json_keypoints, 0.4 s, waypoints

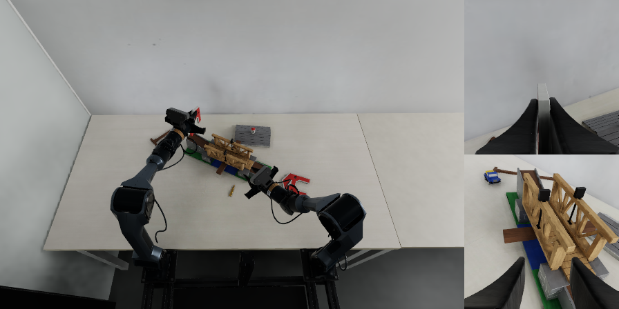R 320 -52 138, 73 58 -36, 66 -74 14, 38. L 524 174 267, 92 -35 -19, -36 -93 -5, 8. Camera -170 17 1070, 53 0 -85, -1 -100 -1
{"right": {"points": [232.4, -122.5, 181.1, 300.5, -30.8, 134.1, 339.1, -73.9, 142.4]}, "left": {"points": [414.0, 215.8, 290.4, 519.0, 161.1, 266.4, 529.1, 187.0, 267.9]}}

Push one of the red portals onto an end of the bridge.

{"right": {"points": [232.6, -122.4, 180.9, 300.3, -30.3, 133.9, 339.6, -74.1, 142.3]}, "left": {"points": [402.6, 186.4, 221.9, 501.5, 124.9, 191.3, 510.6, 142.7, 191.3]}}
